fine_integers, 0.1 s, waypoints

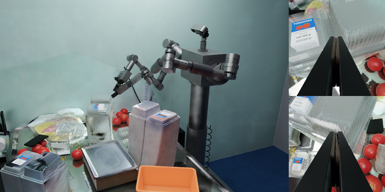R 531 -267 318, 63 29 -72, 12 -95 -28, 0. L 574 -144 316, 66 -42 -63, -58 -81 -7, 0. Camera 976 1617 969, -32 -88 -34, -94 34 0
53059,-26714,31786,-26558,-241,-9830,0,57416,-14358,31646,25205,-8526,12375,0

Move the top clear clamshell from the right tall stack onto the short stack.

60237,-30157,32922,-26592,-182,-9926,0,64762,-17527,32662,25138,-8571,12321,0
